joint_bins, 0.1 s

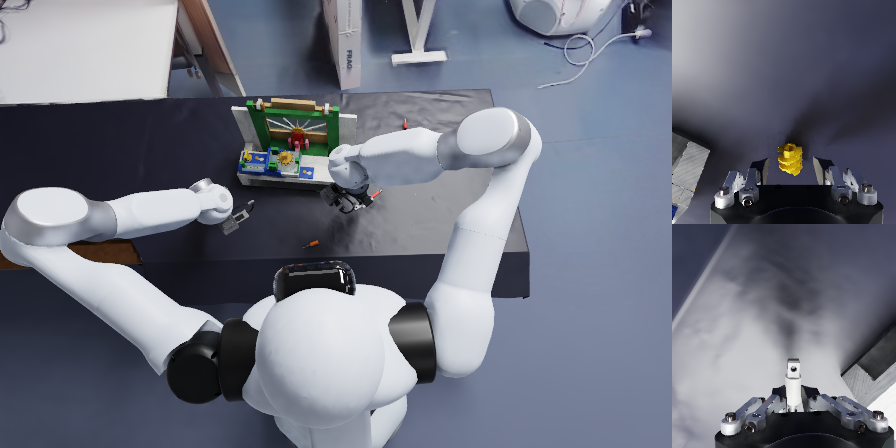R joints 52 69 -106 104 32 -34 -52, 429 -129 55, 10 -15 -98, 84 54 0, 16. L joints 125 45 -57 -111 24 18 44, 496 320 39, 44 24 -86, -48 88 0, 48. Camera -28 -21 1167, 34 -2 -94, -9 -100 -1

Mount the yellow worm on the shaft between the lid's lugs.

128 128 128 128 128 128 128 0 130 128 128 130 128 128 127 134
